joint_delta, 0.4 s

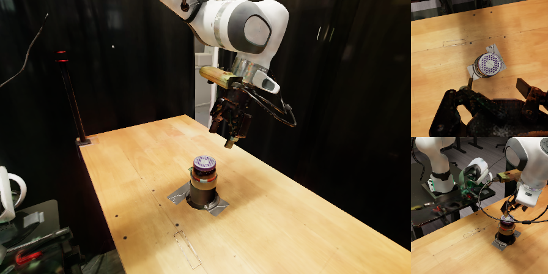R joints 16 35 -14 -81 12 96 7, 620 80 199, -34 5 -94, 13 99 0, 89. Camera 307 -314 472, 50 73 -47, 84 -54 5

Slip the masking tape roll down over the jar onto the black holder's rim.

done
